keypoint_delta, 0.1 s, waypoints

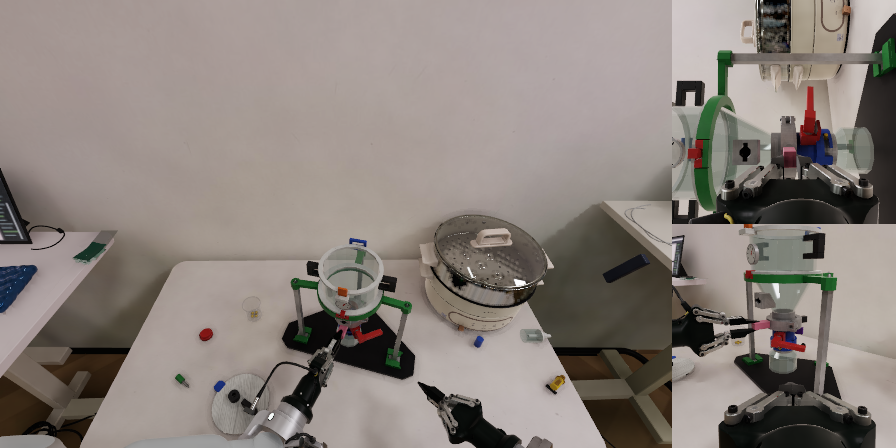R 173 696 291, -61 26 75, 77 0 63, 0. L 2 681 400, 47 0 88, 0 100 0, 14. Camera 833, -1 65 76, 100 1 0

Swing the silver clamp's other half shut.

R500500500500500501500500501 L522500491480486510480514510
